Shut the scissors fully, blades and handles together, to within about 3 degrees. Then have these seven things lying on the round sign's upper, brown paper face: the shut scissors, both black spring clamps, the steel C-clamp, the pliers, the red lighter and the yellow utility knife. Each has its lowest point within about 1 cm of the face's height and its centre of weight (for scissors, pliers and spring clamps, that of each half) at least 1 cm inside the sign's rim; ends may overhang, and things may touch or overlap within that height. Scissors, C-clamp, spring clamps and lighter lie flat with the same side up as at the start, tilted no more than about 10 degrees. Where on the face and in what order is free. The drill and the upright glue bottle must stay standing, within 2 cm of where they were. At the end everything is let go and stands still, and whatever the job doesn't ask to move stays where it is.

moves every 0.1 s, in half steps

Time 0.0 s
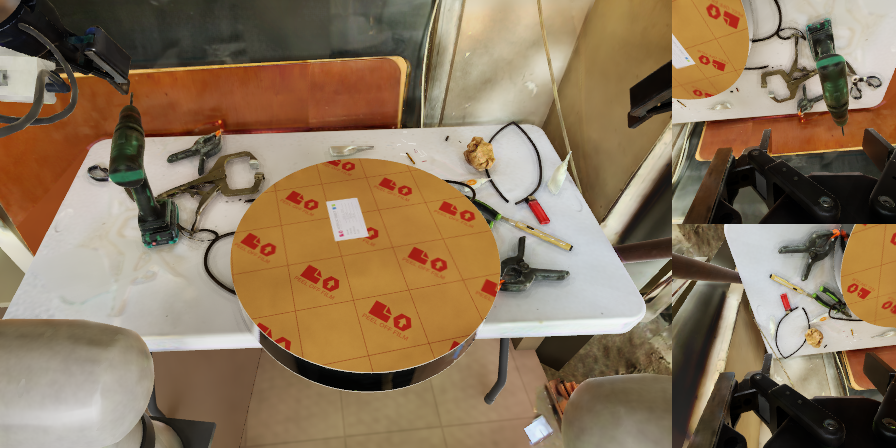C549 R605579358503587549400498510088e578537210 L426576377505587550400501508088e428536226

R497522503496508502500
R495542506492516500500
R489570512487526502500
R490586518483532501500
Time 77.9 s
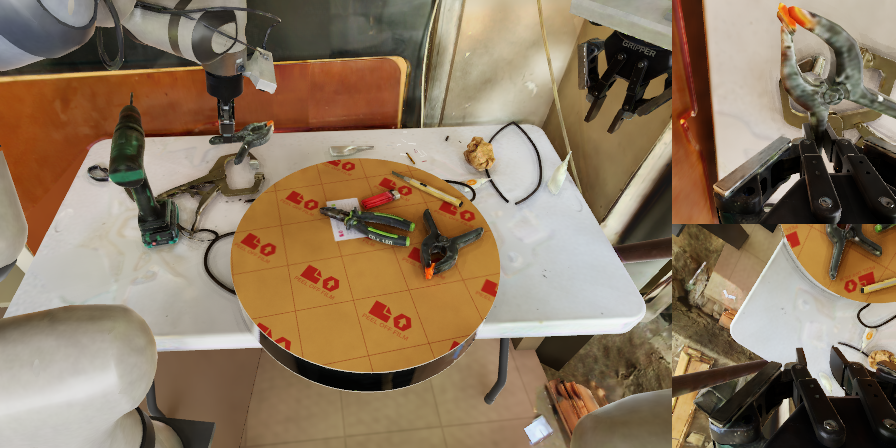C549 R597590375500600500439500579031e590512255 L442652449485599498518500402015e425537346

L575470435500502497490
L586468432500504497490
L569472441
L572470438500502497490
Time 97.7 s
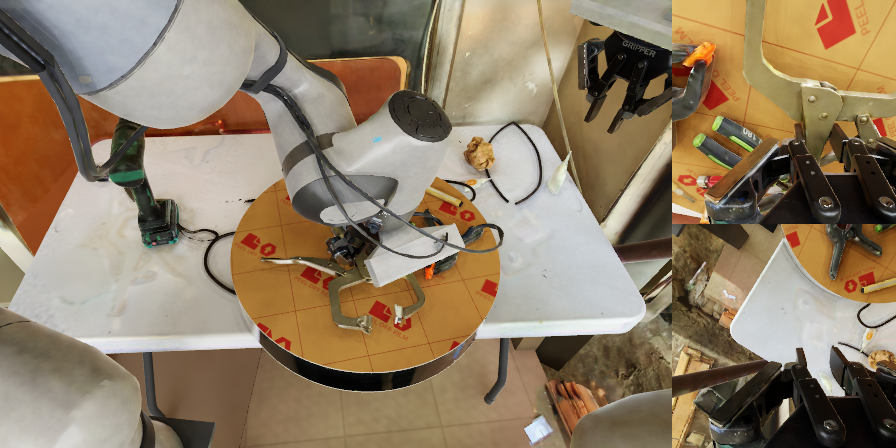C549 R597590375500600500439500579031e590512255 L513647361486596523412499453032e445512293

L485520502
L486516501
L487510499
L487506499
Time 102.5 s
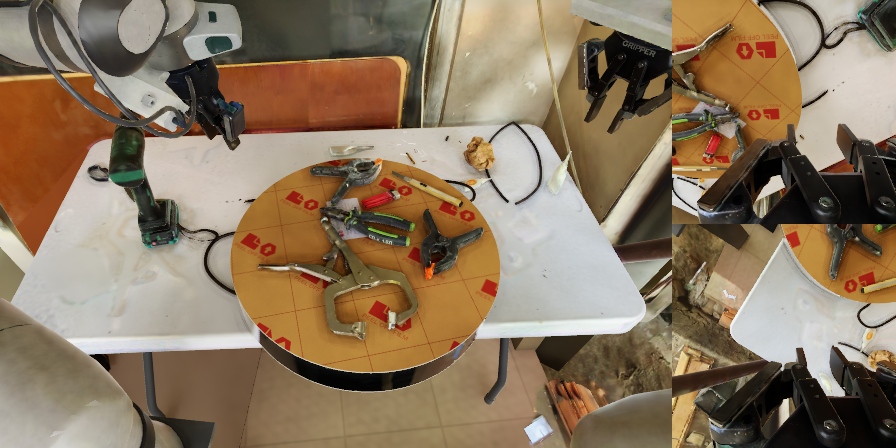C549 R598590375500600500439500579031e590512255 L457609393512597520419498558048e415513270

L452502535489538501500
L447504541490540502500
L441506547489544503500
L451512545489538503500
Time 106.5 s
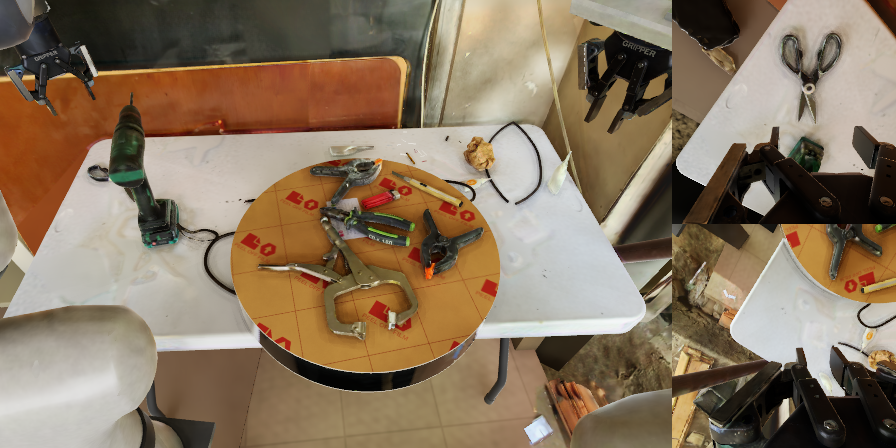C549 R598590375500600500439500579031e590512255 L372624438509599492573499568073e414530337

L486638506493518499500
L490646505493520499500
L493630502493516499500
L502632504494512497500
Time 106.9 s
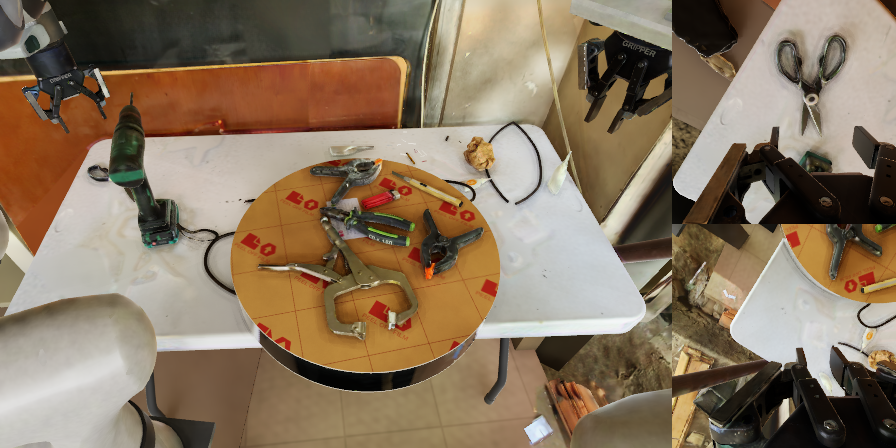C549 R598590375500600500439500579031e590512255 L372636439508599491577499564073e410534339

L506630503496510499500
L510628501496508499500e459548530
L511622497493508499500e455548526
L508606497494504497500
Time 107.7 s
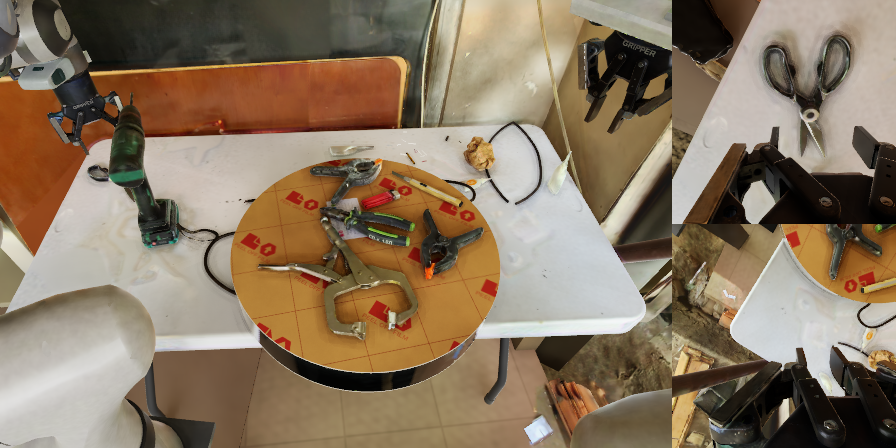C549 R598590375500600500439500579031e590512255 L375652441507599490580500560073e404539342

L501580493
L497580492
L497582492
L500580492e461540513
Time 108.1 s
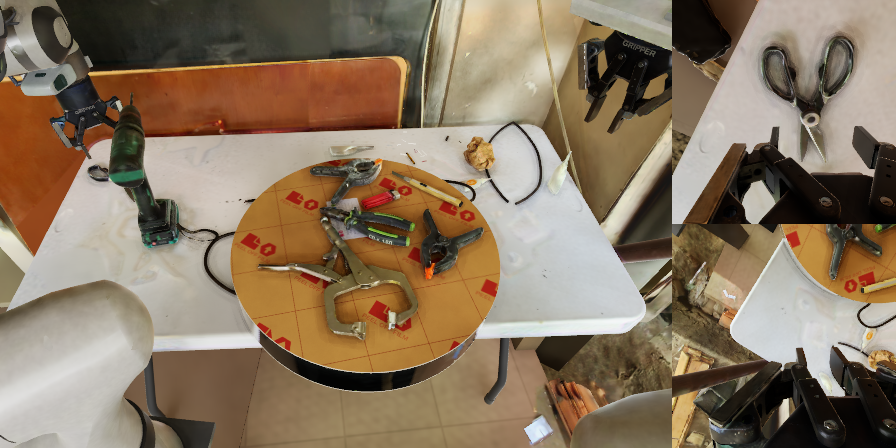C549 R598590375500600500439500579031e590512255 L375655441508599491580500560073e401541342

L502574491e462538512
L504568493
L500562492
L500560492
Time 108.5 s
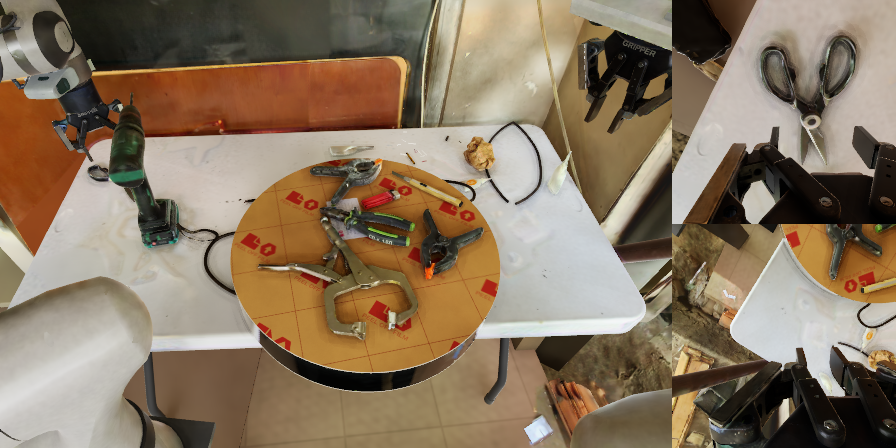C549 R598590375500600500439500579031e590512255 L375656441508599490580500560073e399542341

L501560493
L502560491
L503554494
L501542496
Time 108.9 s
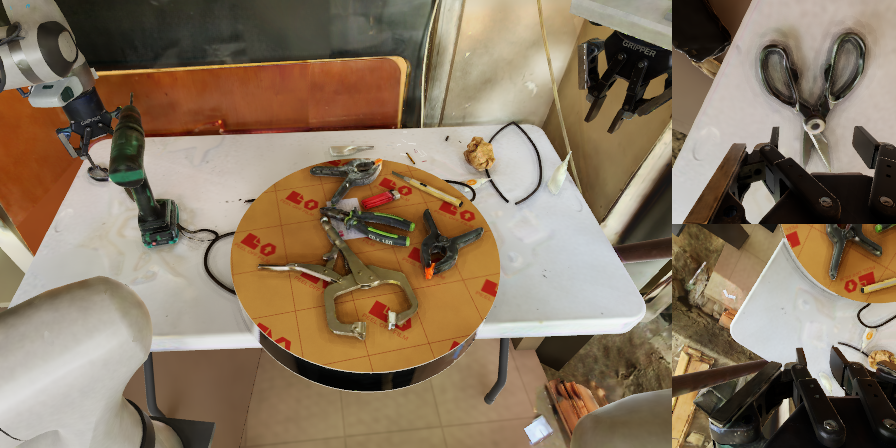C549 R598590375500600500439500579031e590512255 L375662440508599489580500560073e397544343

L501524499
L499504501
L499490504
L497486506
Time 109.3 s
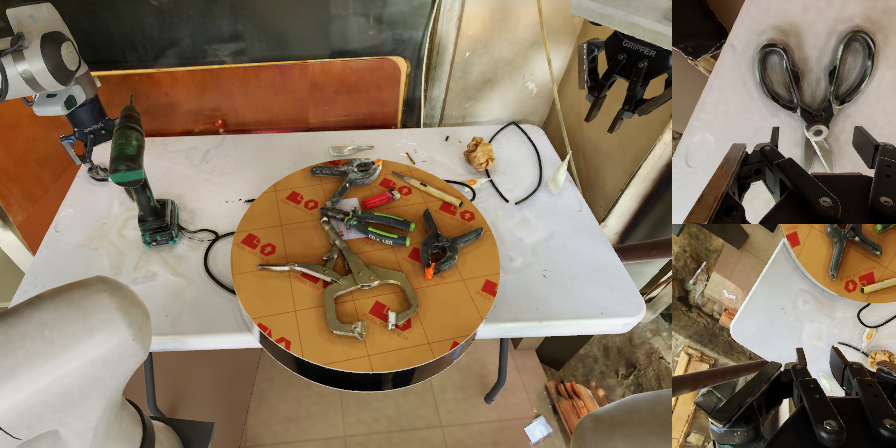C549 R598590375500600500439500579031e590512255 L375665440510599489580499561073e396546343

L499488501
L498494496
L501498493
L501498493
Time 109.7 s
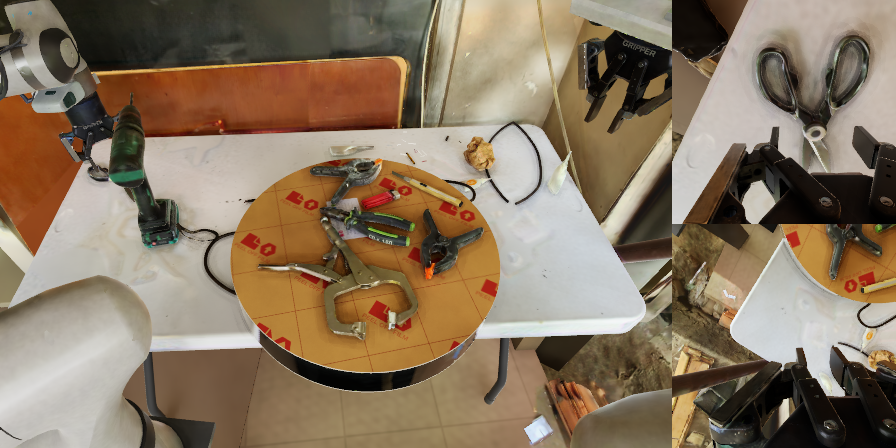C549 R598590375500600500439500579031e590512255 L375664441509599489580499561073e396546343

L501498493
L501498496
L500498497
hold
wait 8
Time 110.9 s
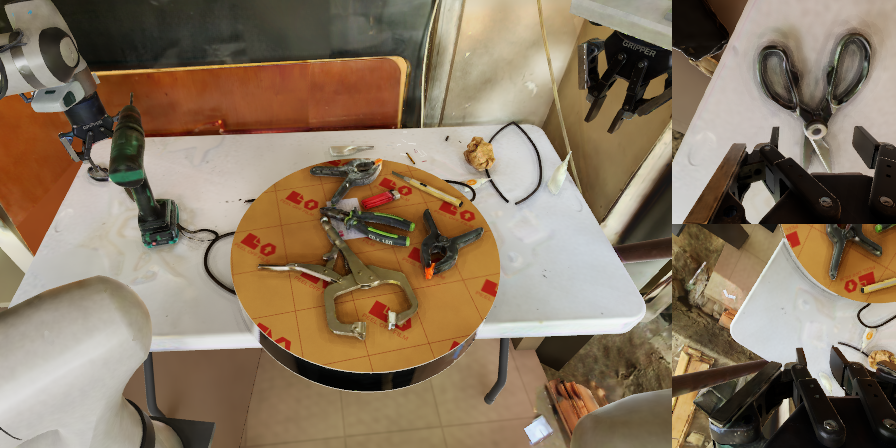C549 R598590375500600500439500579031e590512255 L375663440509599489580500560073e396545343

hold
L501518496499496501500
L501534493500492500500
L503542494500494500500
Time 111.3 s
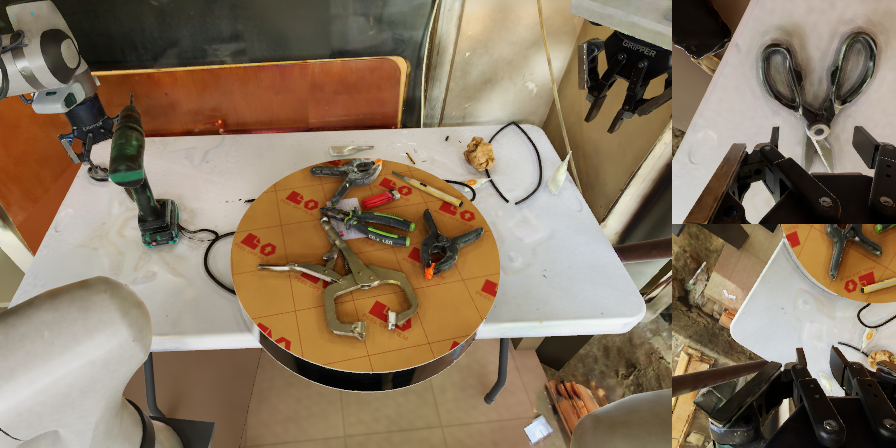C549 R598590375500600500439500579031e590512255 L375664439509599488579501562073e397546344

L501546499
L502544504e472524501
L502542510e467528500
L505536513
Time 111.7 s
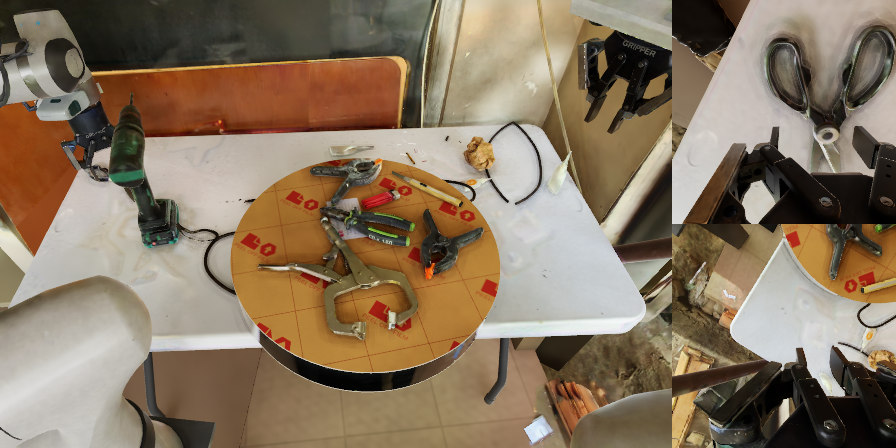C549 R598590375500600500439500579031e590512255 L374668438507599486578503562073e396546344

L505530515507498495500
L502524515507498495500
L504520514507498495500
L505518513504498496500
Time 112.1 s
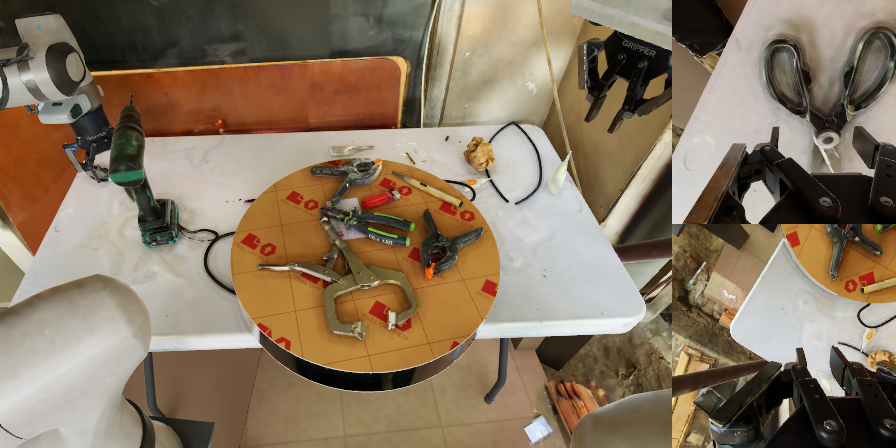C549 R598590375500600500439500579031e590512255 L374669438507599487578503562073e394548344

L505516513504498496500
L505516513504498496500
L502516513504498496500
L500514508
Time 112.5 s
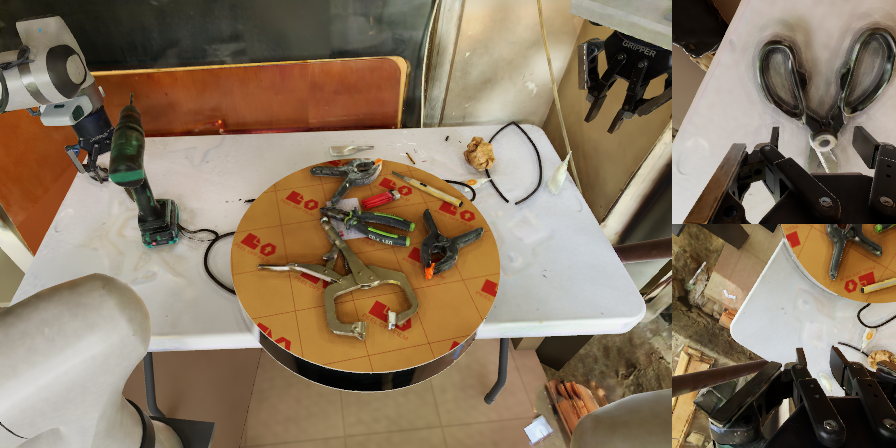C549 R598590375500600500439500579031e590512255 L375671439508599488578501563073e393548344

L497508506
L497502506
L499496507
L500494506501502501460
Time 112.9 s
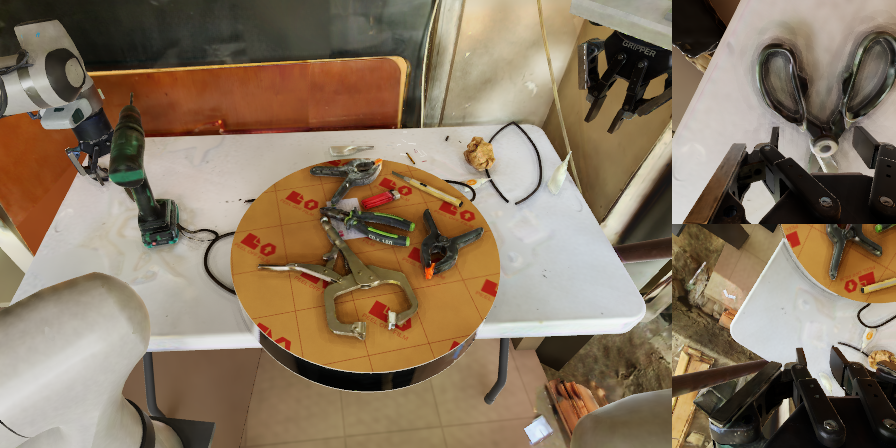C549 R598590375500600500439500579031e590512255 L375672439509599489578500563073e392549344

L500496503500502500460
L500498500500500500460
L500500497500500500460
L500500497500500500460
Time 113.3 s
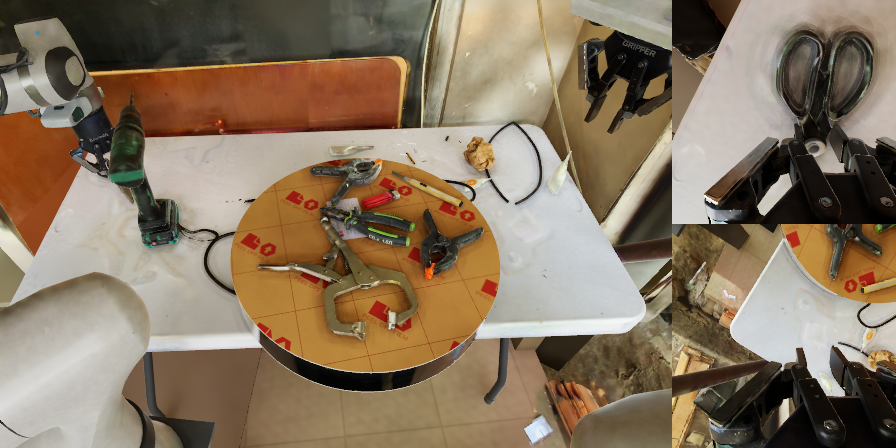C549 R598590375500600500439500579031e590512255 L375671440509599489578500563031e392549344

L500500497500500500467
L501500496500500500470
L501500496500500500470
L501500496500500500470
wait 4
L501474496
L501448496
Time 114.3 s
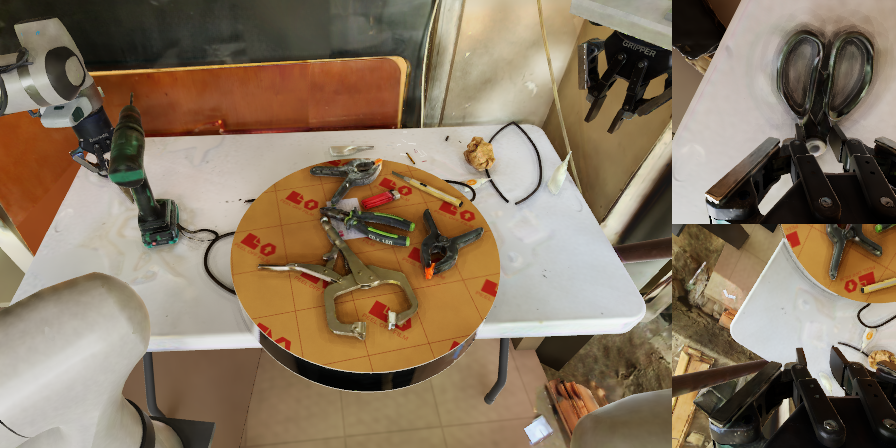C549 R598590375500600500439500579031e590512255 L375671440509599489578500563030e392549343

L496402496e500460467
L494358495e504444457
L488326492
L478314491
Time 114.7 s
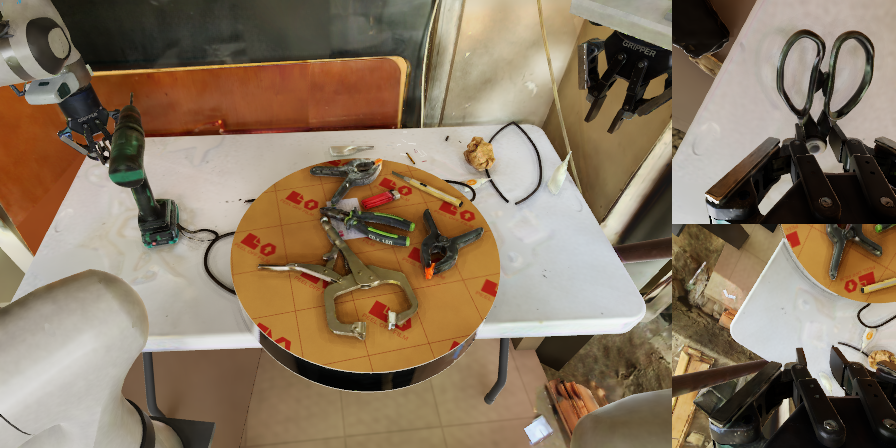C549 R598590375500600500439500579031e590512255 L375659440510599490578499563030e392544340

L481316491
L491322492
L502328491
L508332494500502494490e510468471
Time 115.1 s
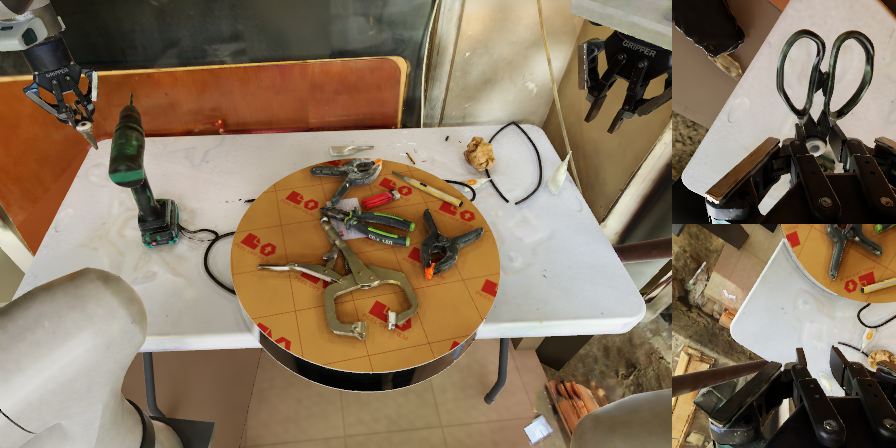C549 R598590375500600500439500579031e590512255 L371633439506599489577503564030e396536334

L521334489501504493490e511468470
L529336486501506493490
L555358469501506493490
L584376455500508494490
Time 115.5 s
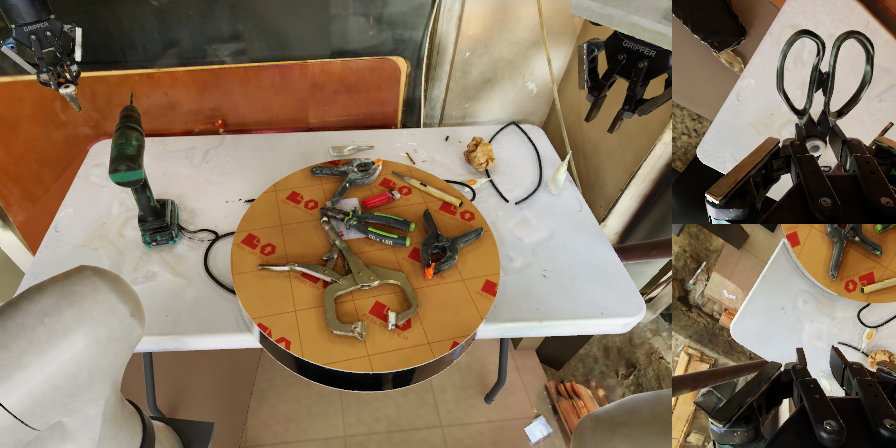C549 R598590375500600500439500579031e590512255 L375608437507599489577502563030e400530329

L601414445500508494490
L605448438498510496490
L600474431498508496490
L572490441500506497490
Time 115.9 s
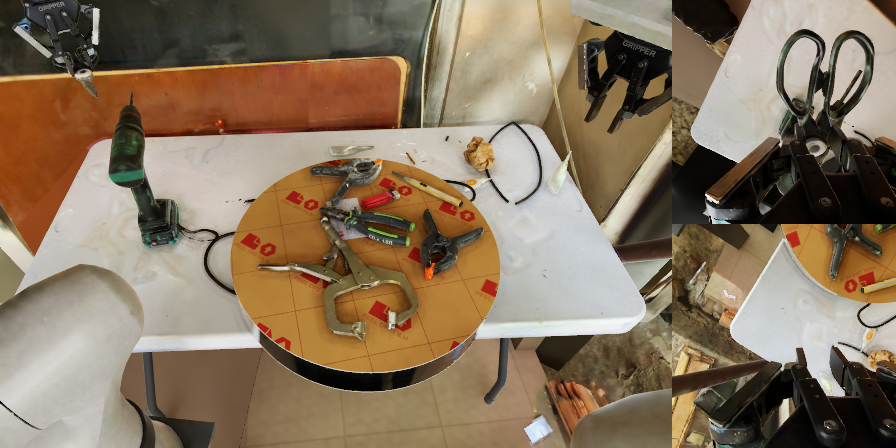C549 R598590375500600500439500579031e590512255 L390600431508599488580501560030e407523323

L568494443
L571496445501504499490
L582494442501506499490e563458439
L567492453503506500490
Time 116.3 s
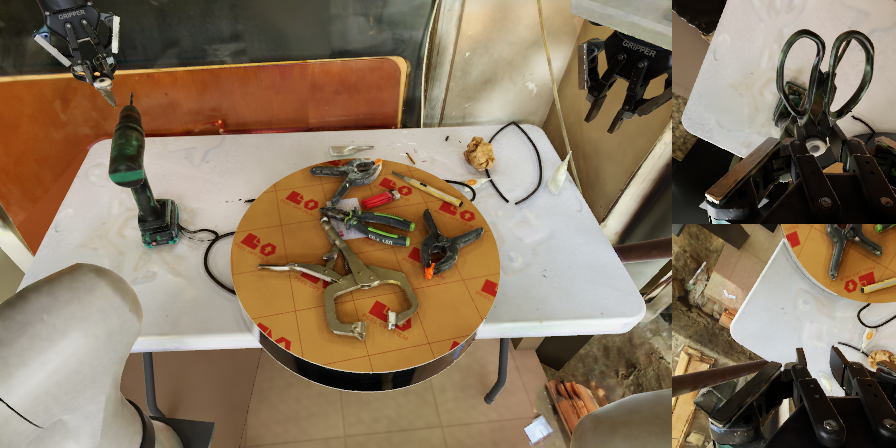C549 R598590375500600500439500579031e590512255 L400601425508599487581501558030e413519317

L568490451503506500490
L571490448503504500490
L579492445504506498490
L563492454504506501490
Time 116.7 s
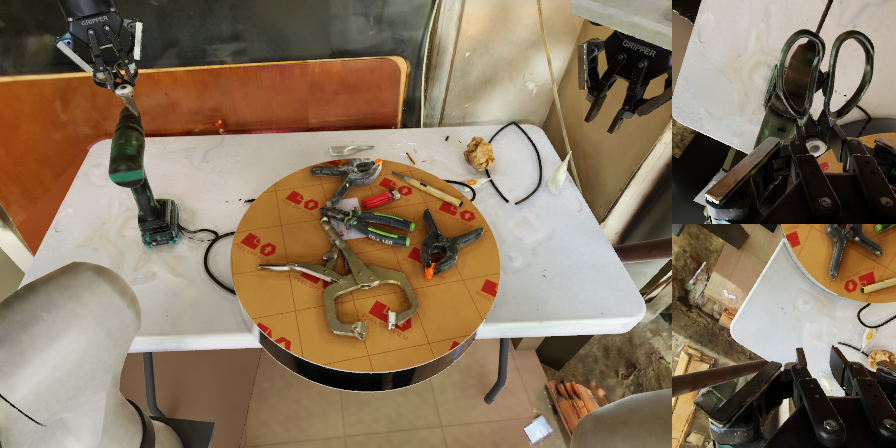C549 R598590375500600500439500579031e590512255 L410601421509599486582501557030e419516313

L563494452504506501490
L567498450504508501490
L577500448506508500490
L562500459504508501490
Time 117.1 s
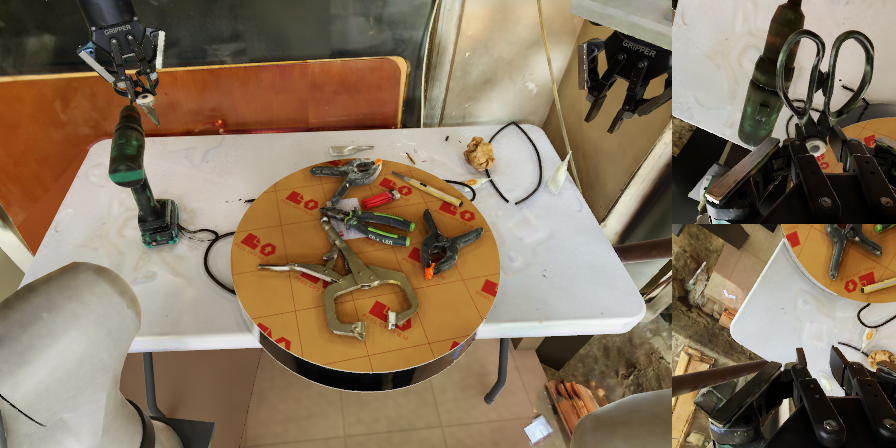C549 R598590375500600500439500579031e590512255 L422603414508599486583501555030e428513307

L563502457504508501490
L570506458504508501490
L580510456506508500490
L565506464506508500490
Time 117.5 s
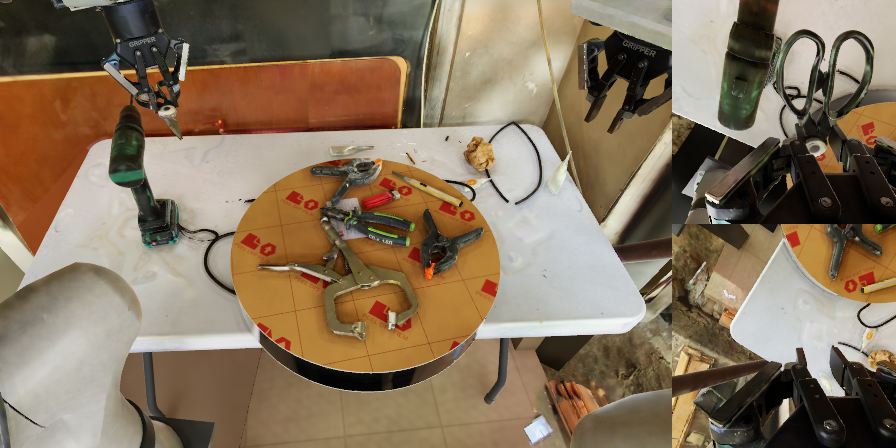C549 R598590375500600500439500579031e590512255 L432605409508599486585501553030e435512302

L566510463504508501490
L568514464506508500490
L577520462506508500490
L561514469506508500490e533498457
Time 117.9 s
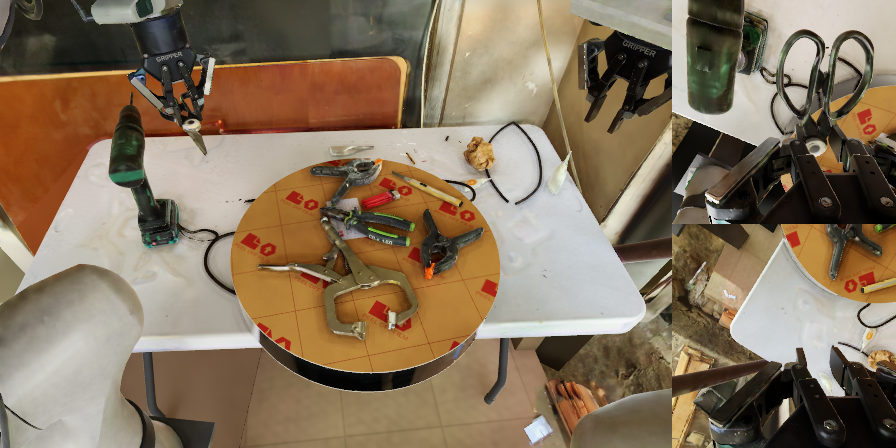C549 R598590375500600500439500579031e590512255 L441608405508599485586501551030e440512299

L562518467506508503490e529498459
L566522468506506500490
L575528468506504500490
L560520473
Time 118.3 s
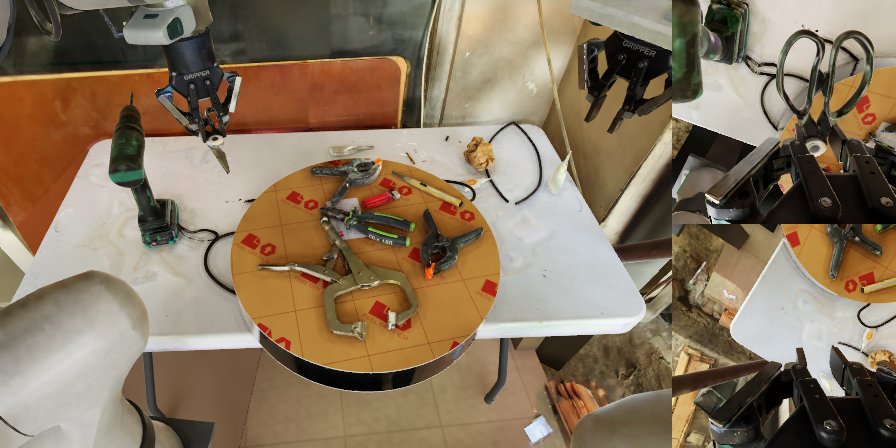C549 R598590375500600500439500579031e590512255 L452614400506599485589501546030e442512296

L561522471
L565524470506500500490
L575530468506502500490
L561524471e512500478
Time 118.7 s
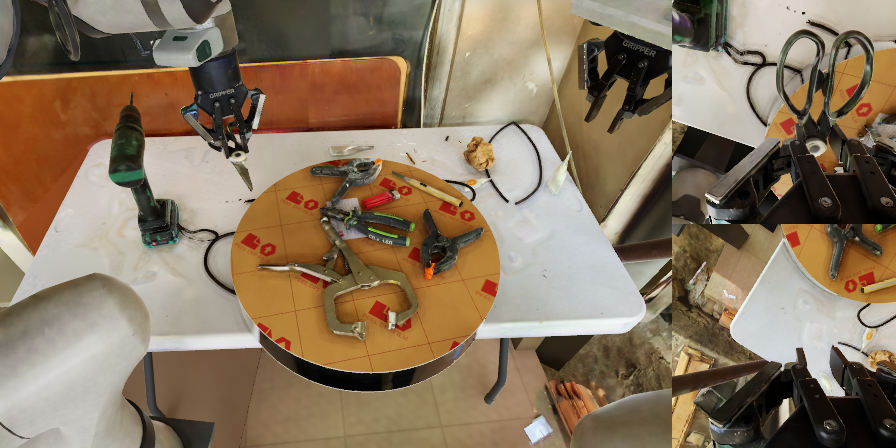C549 R598590375500600500439500579031e590512255 L460619397507599486590500545030e444512295

L561528471504502501490e508500483
L562532473
L567540474503502500490
L554532482
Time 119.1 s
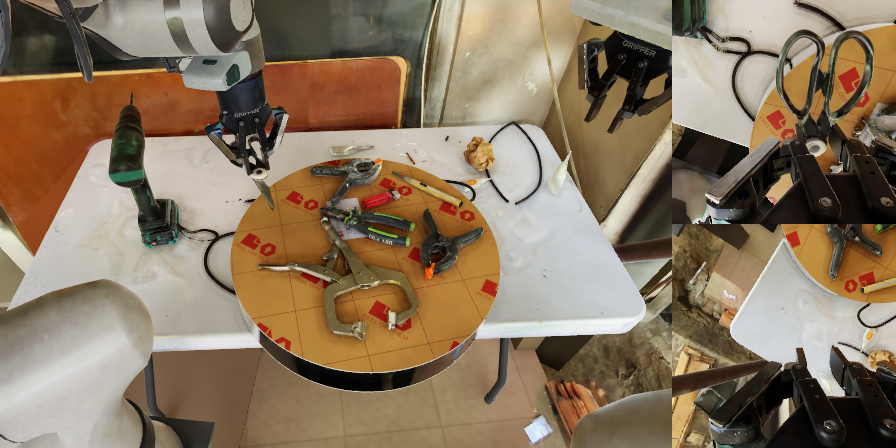C549 R598590375500600500439500579031e590512255 L469625393505599487590501543030e445512293

L556544483
L559554486501502496490
L564568485
L555558487
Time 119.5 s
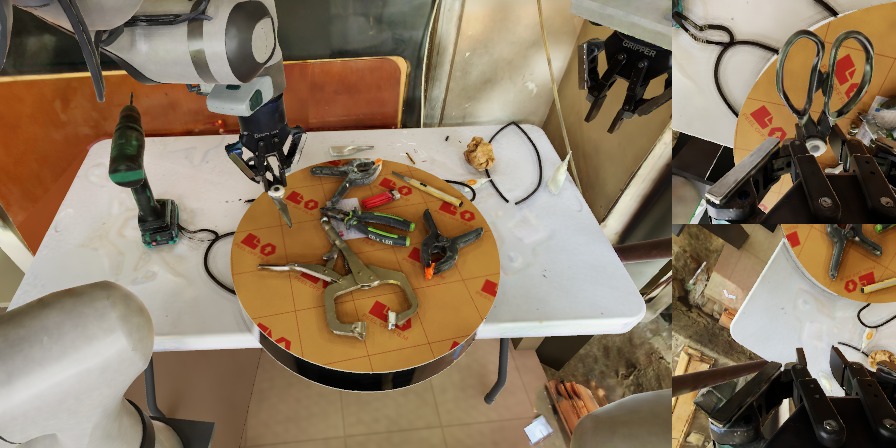C549 R598590375500600500439500579031e590512255 L477633389505599488591501541030e444512295

L541560494
L527556500
L520554505
L520550505
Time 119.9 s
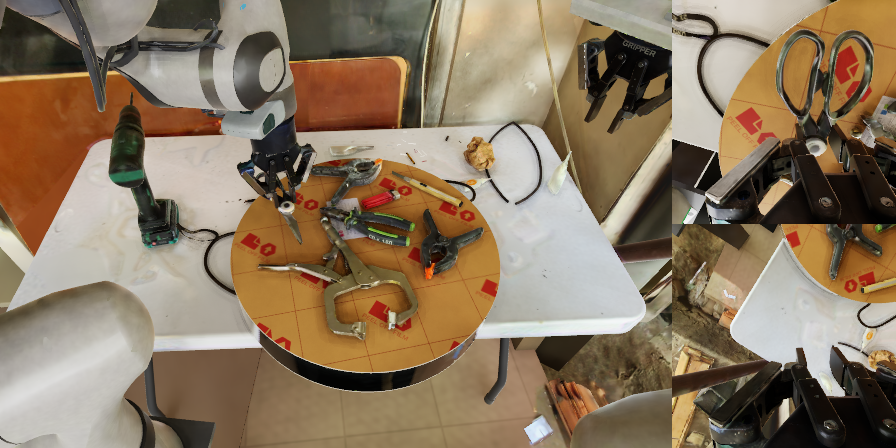C549 R598590375500600500439500579031e590512255 L480641388505599488591501541030e442512300

L521544503497502497490
L519534503
L519526503
L516522506
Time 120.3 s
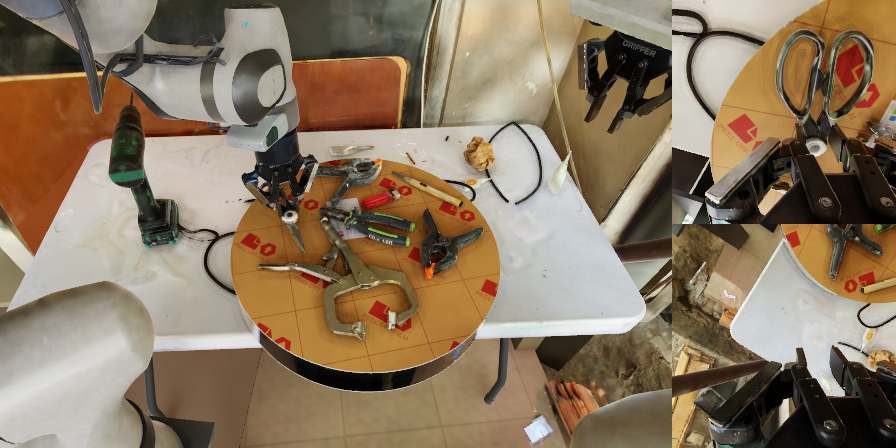C549 R598590375500600500439500579031e590512255 L481647387505599487591501541030e438513307

L513520506
L512520505
L512522505
L510518504
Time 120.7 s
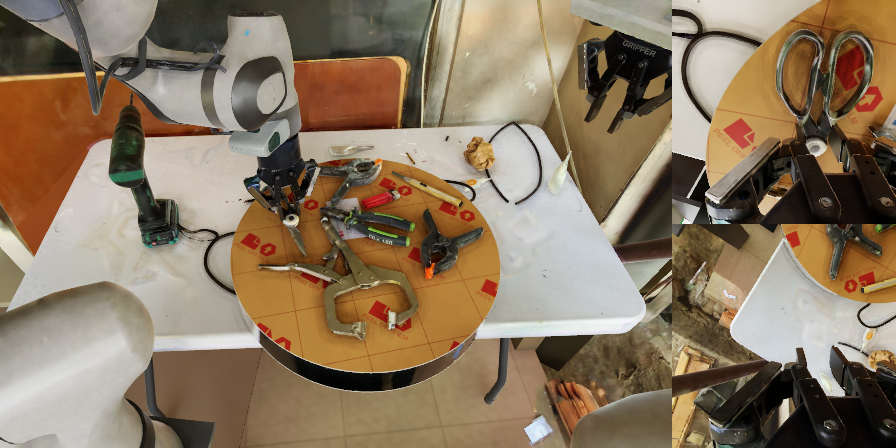C549 R598590375500600500439500579031e590512255 L481649387505599487592501540030e436514309

L510512504
L509508505
L507504507
L507502507
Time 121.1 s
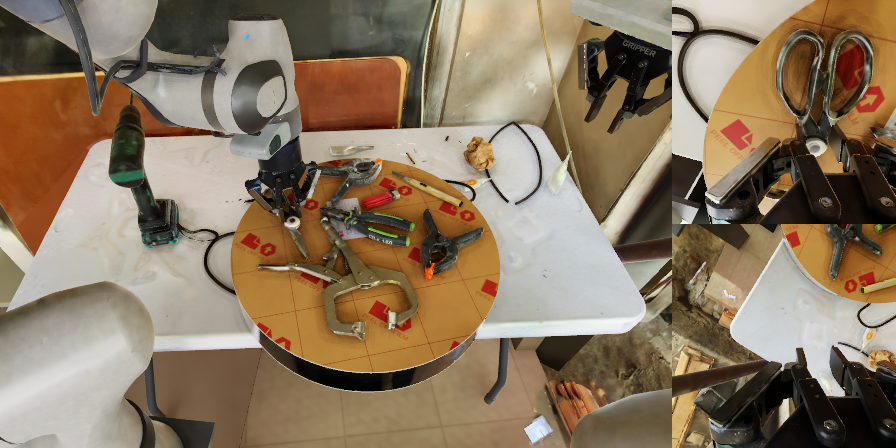C549 R598590375500600500439500579031e590512255 L482650387506599486592500540030e435514311

L507502507
L507502507
L506502505
L504500504
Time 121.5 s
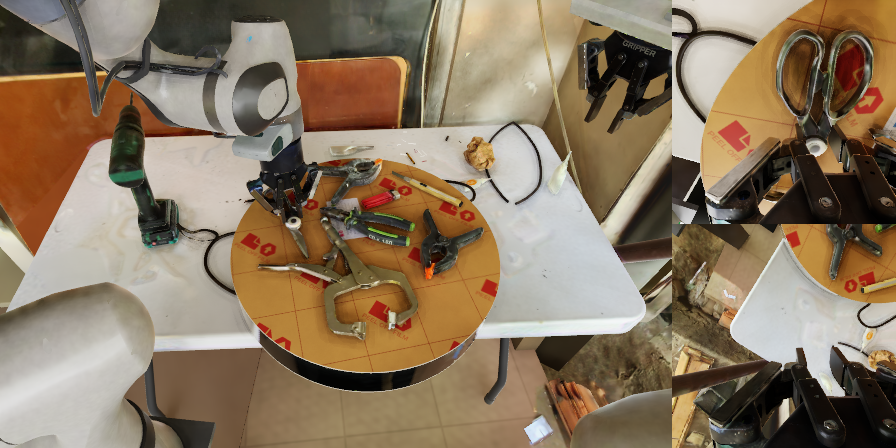C549 R598590375500600500439500579031e590512255 L482651387505599487591500540030e435514311

L503498506
L503496506
L502496504
L501496501
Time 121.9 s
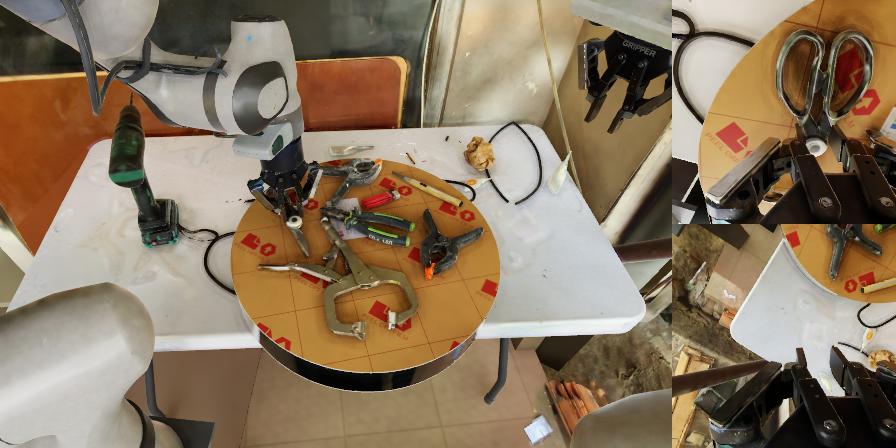C549 R598590375500600500439500579031e590512255 L483651388506599487591500541030e435515312

hold
hold
hold
L499498499500500500518
L499496499500500500518
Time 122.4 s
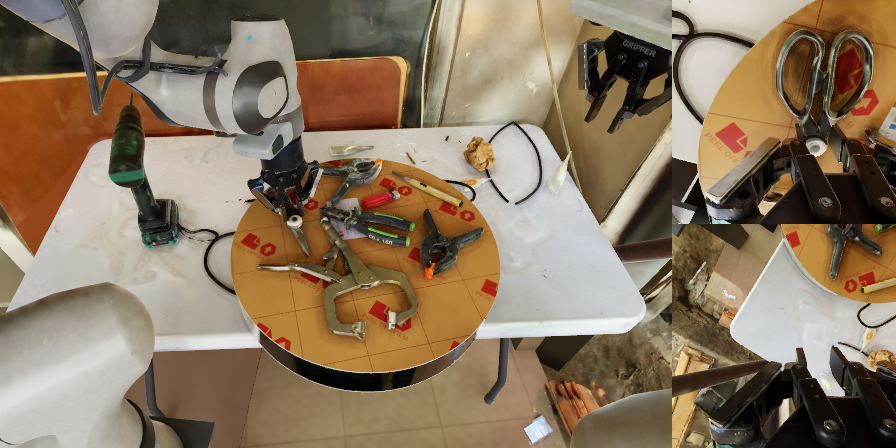C549 R598590375500600500439500579031e590512255 L483651388506599487591500541033e435515312

L499470499500500500518
L499444499500500500512
L494398497503490503500
L487358496507482504500
